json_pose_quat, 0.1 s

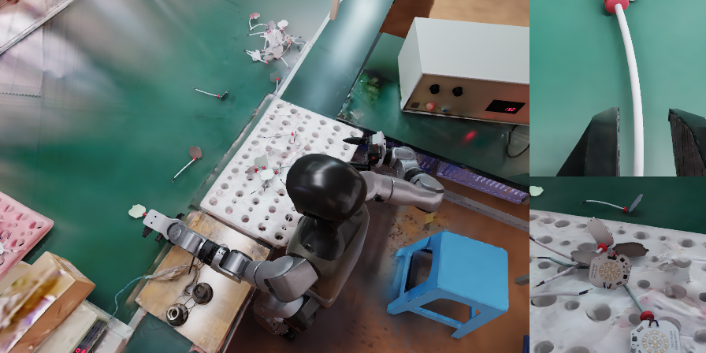R 82 -306 179, 90 43 -3, 43 -90 0, 82. L 458 165 37, 80 -8 -60, 10 -96 26, 17. Camera -50 303 983, 30 -42 -86, -81 -58 0
{"right": {"position": [0.082, -0.306, 0.179], "rotation": [0.156, -0.701, -0.158, -0.678], "gripper": 0.082}, "left": {"position": [0.458, 0.165, 0.037], "rotation": [0.097, 0.887, 0.107, 0.439], "gripper": 0.017}}

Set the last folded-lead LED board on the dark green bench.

{"left": {"position": [0.442, 0.160, 0.080], "rotation": [0.112, 0.890, 0.074, 0.435], "gripper": 0.018}}
